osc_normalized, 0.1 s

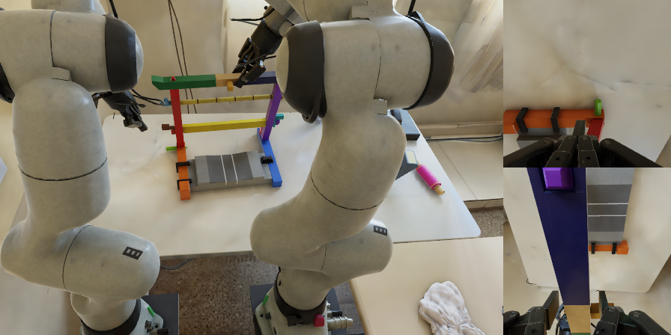R 532 -107 347, -1 52 -85, -100 -7 -3, 48. L 564 184 147, 3 -38 -93, 100 6 0, 0. Camera -317 -1 922, 66 -13 -74, -12 -99 7

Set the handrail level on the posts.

[-0.003, -0.010, 0.017, 0.000, 0.000, 0.000, -0.08, 0.001, -0.016, -0.001, 0.000, 0.000, 0.000, 0.99]
